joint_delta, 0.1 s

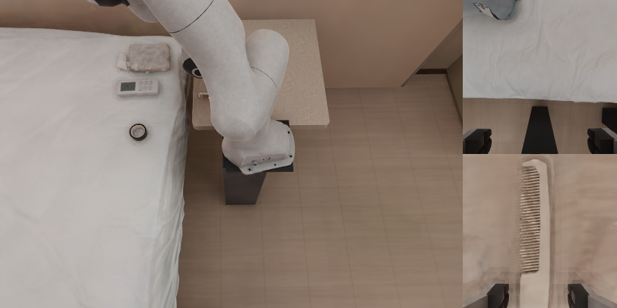R joints -23 37 -28 -159 128 159 -124, 44 -539 20, 0 0 -100, -12 -99 0, 48. L joints 0 -39 1 -160 0 119 44, 320 331 361, -2 0 -100, 3 -100 0, 78. Camera 47 38 936, -1 -36 -93, -100 1 0

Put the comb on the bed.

R501513508505511493501502
